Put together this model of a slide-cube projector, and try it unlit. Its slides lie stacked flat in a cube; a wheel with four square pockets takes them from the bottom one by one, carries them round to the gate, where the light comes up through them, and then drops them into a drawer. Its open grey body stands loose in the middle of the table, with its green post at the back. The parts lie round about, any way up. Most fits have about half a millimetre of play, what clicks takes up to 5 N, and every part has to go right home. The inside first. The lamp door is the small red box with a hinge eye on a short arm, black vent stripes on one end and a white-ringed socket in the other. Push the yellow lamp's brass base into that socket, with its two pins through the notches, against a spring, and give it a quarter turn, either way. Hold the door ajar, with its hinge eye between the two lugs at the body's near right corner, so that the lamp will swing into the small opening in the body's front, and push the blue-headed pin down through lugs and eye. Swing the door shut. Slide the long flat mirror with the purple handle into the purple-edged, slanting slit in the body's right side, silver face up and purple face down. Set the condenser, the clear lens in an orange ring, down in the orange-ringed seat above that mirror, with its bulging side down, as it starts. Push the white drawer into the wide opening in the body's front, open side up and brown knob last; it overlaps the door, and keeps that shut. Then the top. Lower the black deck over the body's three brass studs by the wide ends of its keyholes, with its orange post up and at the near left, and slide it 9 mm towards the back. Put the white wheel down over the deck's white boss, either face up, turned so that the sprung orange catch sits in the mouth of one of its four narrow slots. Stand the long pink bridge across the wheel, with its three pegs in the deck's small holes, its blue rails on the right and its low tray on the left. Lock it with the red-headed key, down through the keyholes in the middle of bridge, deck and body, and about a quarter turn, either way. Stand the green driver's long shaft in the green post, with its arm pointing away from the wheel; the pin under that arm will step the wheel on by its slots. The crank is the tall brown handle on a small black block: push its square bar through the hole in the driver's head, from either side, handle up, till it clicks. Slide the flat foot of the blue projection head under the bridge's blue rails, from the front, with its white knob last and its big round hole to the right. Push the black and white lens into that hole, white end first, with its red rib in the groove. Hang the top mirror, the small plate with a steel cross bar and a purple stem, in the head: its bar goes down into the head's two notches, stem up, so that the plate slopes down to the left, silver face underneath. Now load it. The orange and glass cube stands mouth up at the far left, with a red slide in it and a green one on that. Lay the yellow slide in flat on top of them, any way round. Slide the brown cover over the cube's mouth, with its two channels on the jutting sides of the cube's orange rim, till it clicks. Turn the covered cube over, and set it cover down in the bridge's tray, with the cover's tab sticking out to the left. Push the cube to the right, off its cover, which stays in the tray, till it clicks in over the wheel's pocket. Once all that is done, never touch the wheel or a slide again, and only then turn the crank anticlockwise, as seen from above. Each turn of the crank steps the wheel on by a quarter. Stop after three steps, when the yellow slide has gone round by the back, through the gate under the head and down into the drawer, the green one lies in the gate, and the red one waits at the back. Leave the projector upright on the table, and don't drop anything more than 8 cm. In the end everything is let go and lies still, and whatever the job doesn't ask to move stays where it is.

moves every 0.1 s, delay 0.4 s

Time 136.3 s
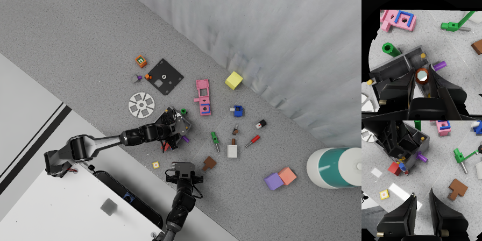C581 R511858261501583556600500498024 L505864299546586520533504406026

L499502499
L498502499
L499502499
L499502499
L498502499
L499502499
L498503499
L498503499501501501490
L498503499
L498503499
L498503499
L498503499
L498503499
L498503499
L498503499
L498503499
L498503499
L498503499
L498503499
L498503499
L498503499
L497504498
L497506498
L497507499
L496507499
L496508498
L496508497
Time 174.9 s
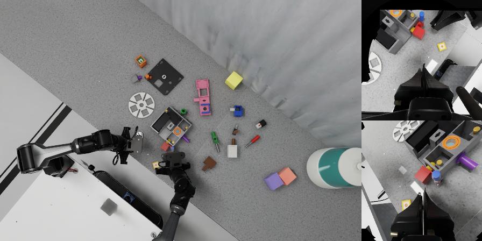C581 R487870272467577555594530514000 L461854279540592500491504400000

R501506501 L497516498496499505500
R501506501 L498514498497499505500
R502506501 L498510498498500504500
R502504501 L498506499
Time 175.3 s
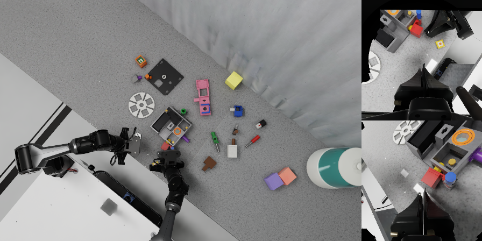C581 R485872274468576556594532510000 L460854279540592499490503401000

R502502501 L499503499
hold
hold
hold
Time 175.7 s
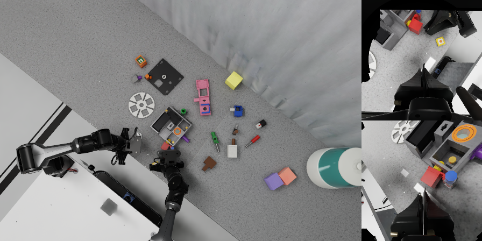C581 R485873274468577555594533509000 L459857279537593497491501400000

hold
hold
hold
R500500501
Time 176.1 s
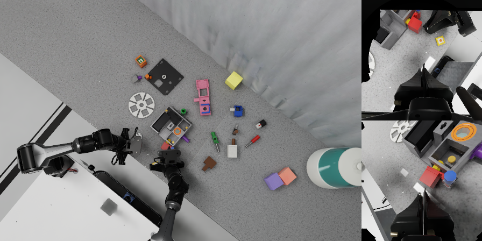C581 R485873274468577555594532510000 L459857279536593497491500400000

R501499503
R501499504
R500499505
R500499505
R499499505
R499499505
R499499504
R499498504
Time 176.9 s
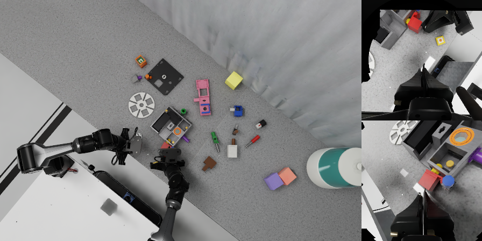C581 R486873276468577555594532509000 L459857279536593497491500400000

R499498504
R500497504
R501497504
R501497503
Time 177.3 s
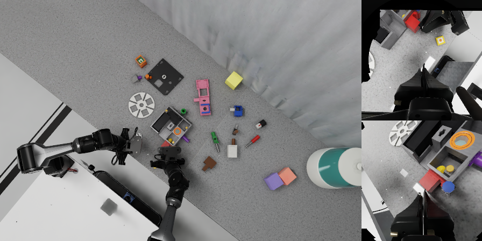C581 R486873278468577555594532509000 L459857279536593497491500400000

R502497503
R502497502
R502497502
R502497502
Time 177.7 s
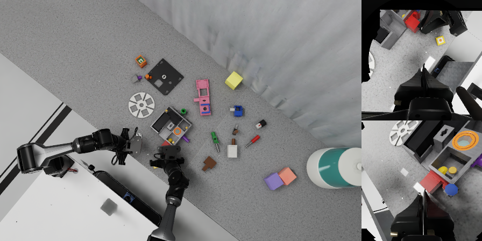C581 R485873278467578554594533510000 L459857279536593497491500400000

R502497502
R502497502
R502498502
R502498502
R502498502
R502498501
R502498501
R502499501
R502498501
R501499501
R501499501
R501499501
R501499501
hold
R501499501
R501499497
R501500493
R501497491
R501496490
R498499491
R495505491497499502500
R492508490496498502500
R491509490495497502500
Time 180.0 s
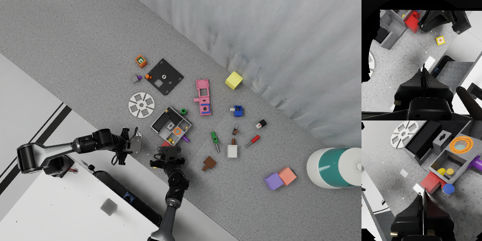C581 R487870278470576557595531509000 L459857279536593497491500400000

R491510490495497502500
R491510490495497502500
R491509490496497502500
R492508491496497502500
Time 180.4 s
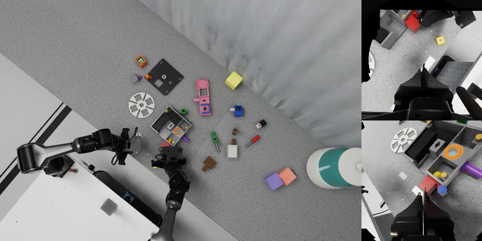C581 R488869279471575559595530508000 L459857279536593497491500400000

R493505494497497501500
R495502498
R497502499
hold
